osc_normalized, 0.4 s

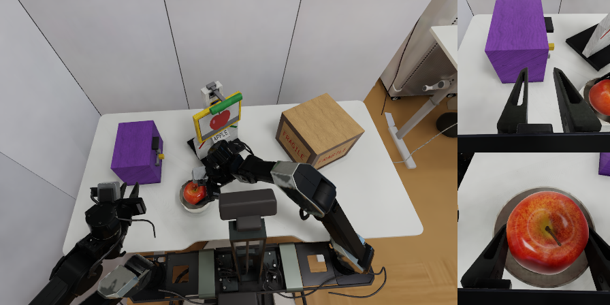R 227 158 62, -18 79 -59, 97 23 0, 76. L 198 323 203, 94 1 -34, 1 -100 0, 30. Camera -85 49 829, 52 -1 -86, -5 -100 -2

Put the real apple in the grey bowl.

[0.001, -0.001, -0.003, 0.001, -0.001, -0.008, -0.84, 0.000, 0.000, 0.000, 0.000, 0.000, 0.000, 0.39]
